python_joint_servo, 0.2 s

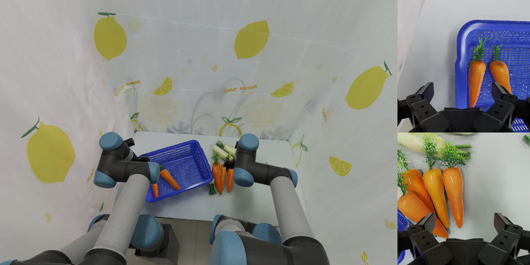R joints -189 -108 142 -123 -90 6, 309 -147 117, 0 0 -100, -27 -96 0, 85. L joints -179 -116 143 -120 -97 -23, 277 336 144, 6 -13 -99, 40 -90 14, 85. Camera -132 32 1089, 57 2 -82, 7 -100 2
right.servo_j([-3.305, -1.893, 2.477, -2.154, -1.573, 0.103])
right.gripper.move(0.085)
left.servo_j([-3.127, -2.018, 2.491, -2.103, -1.700, -0.410])
left.gripper.move(0.085)

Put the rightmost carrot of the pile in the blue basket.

right.servo_j([-3.247, -1.860, 2.586, -2.297, -1.571, 0.057])
